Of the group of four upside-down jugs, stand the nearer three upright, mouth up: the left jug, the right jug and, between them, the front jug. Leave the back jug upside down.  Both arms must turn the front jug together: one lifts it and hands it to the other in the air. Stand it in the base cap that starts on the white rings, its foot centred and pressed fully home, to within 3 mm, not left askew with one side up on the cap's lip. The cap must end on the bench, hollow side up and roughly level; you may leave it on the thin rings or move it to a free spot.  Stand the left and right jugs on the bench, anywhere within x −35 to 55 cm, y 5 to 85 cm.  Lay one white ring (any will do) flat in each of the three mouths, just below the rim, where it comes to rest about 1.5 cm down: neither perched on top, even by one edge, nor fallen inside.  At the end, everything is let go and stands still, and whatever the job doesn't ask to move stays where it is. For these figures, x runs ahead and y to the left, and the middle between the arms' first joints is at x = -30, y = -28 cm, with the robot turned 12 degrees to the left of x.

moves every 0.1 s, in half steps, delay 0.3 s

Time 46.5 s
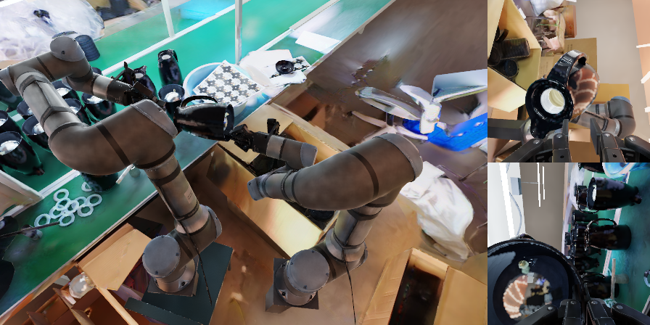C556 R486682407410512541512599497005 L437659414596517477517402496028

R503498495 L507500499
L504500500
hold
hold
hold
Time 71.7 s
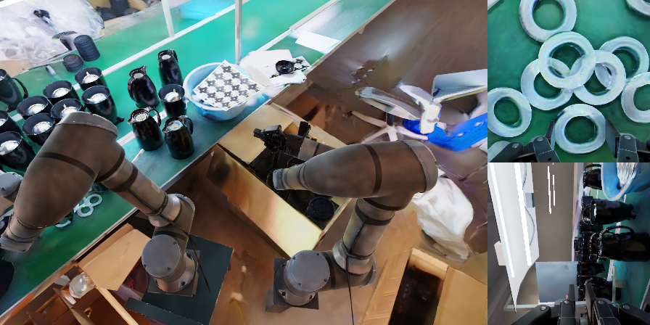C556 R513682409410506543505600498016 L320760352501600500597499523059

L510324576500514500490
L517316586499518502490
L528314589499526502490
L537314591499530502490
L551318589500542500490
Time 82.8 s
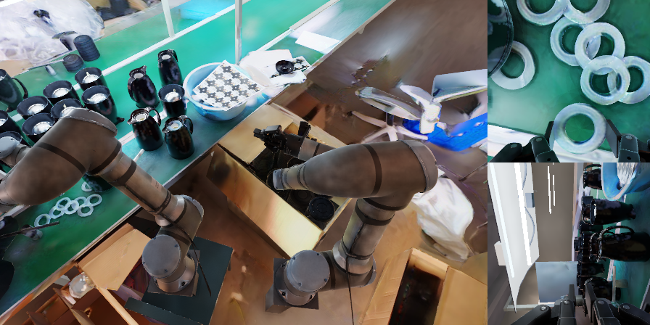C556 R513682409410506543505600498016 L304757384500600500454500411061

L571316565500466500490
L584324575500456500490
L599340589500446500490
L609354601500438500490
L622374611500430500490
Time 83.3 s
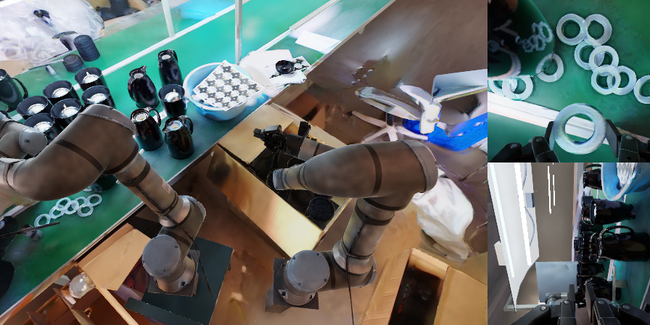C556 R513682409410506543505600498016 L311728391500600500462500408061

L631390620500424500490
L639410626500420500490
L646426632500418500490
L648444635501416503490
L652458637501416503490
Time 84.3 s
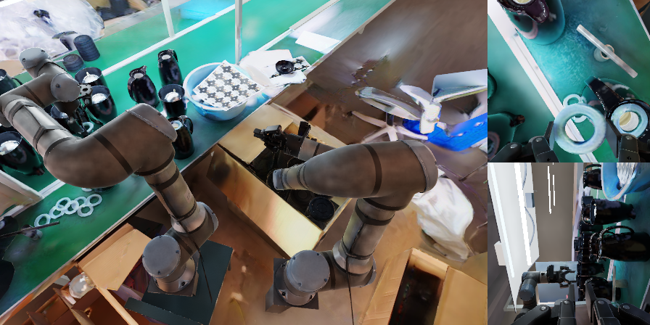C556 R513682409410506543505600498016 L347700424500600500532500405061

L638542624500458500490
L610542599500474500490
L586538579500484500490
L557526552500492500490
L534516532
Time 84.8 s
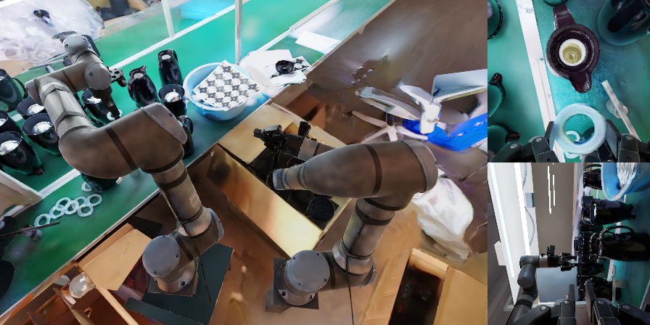C556 R513682409410506543505600498016 L371702447500600500565500424061

L518508518
L509504509
L504502506
L503500504
hold
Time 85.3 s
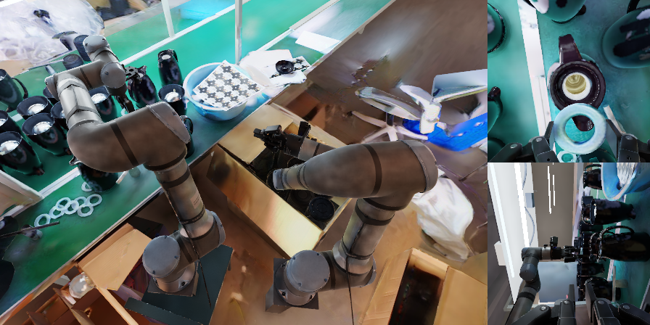C556 R513682409410506543505600498016 L380707454500600499568499427061

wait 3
L508506506
L515514514
L531530528
L544542539
L539552534
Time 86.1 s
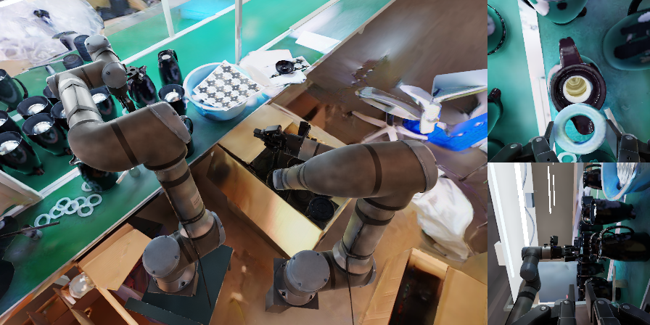C556 R513682409410506543505600498016 L381707455500600500568500427061

L532556526
L520546514
L512536508
L507524503
L504514500
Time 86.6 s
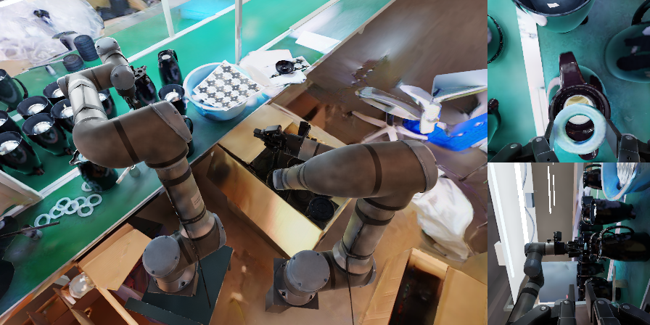C556 R513682409410506543505600498016 L385712460500600500568500427061

L503508499500500500514
L501506498500500500512
L501504498500500500512
L500502500500500500512
L500500500500500500506
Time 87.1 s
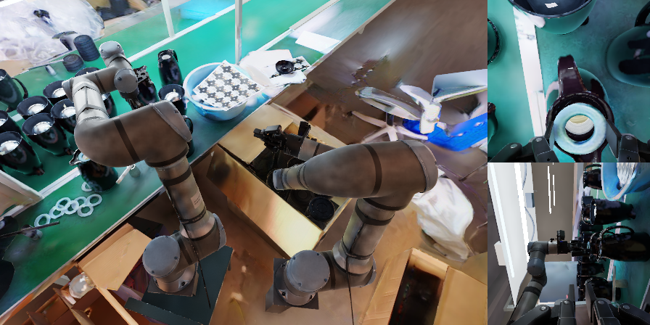C556 R513682409410506543505600498016 L386716461500600500568500427061

hold
hold
hold
L500480500
L500464500
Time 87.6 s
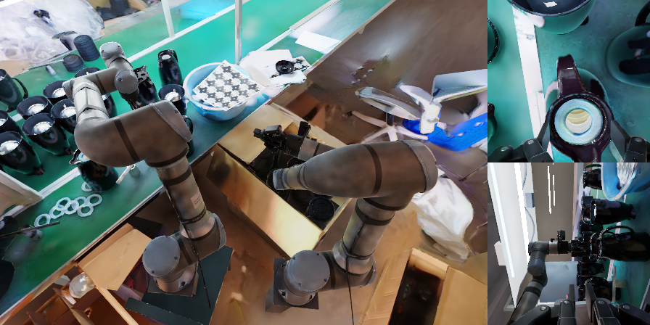C556 R513682409410506543505600498016 L387716461500600500568500427073

L493426492
L485392486
L466376468
L449370454
L449390454
L454410456
L468440469
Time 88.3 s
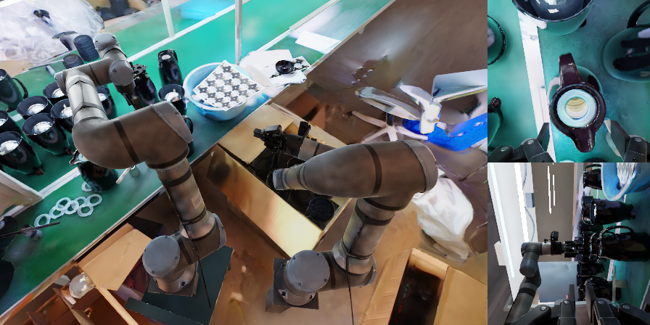C556 R513682409410506543505600498016 L386707460500600500568500427073

L479462479
L488478488
L494488495
L497492496
L496494498
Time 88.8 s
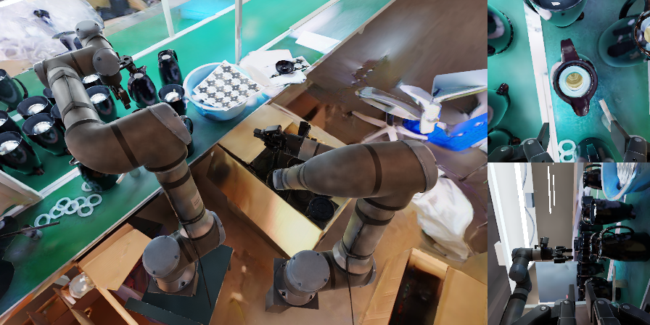C556 R513682409410506543505600498016 L379694454500600500568500427073

L498496499
hold
hold
hold
hold
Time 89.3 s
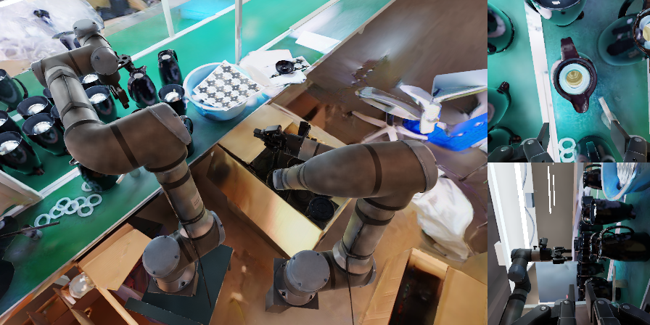C556 R513682409410506543505600498016 L378692453500600500568500427073

hold
hold
hold
hold
hold
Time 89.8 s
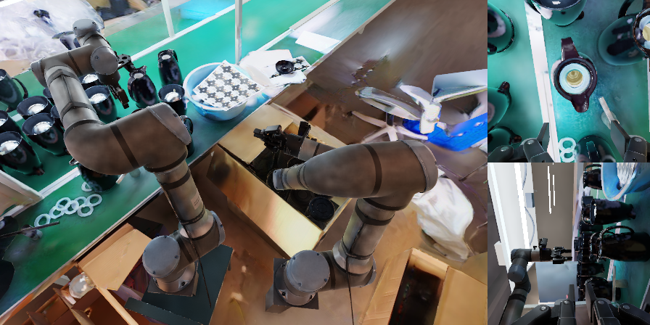C556 R513682409410506543505600498016 L378692453500600500568500427073

hold
hold
hold
hold
hold
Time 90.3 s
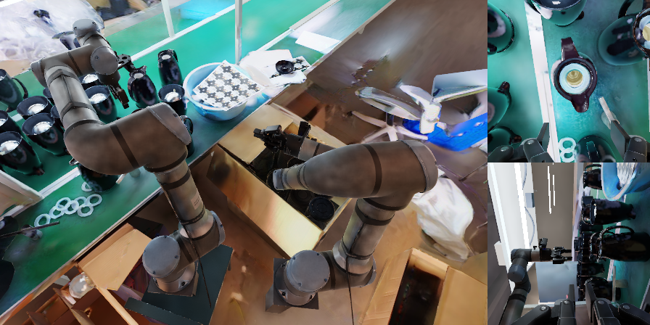C556 R513682409410506543505600498016 L378692453500600500568500427073

hold
hold
hold
hold
hold
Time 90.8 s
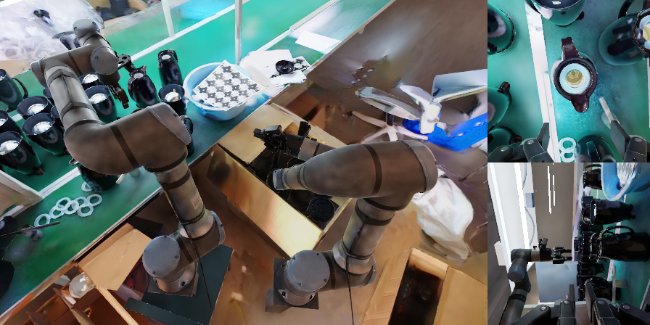C556 R513682409410506543505600498016 L378692453500600500568500427073

done
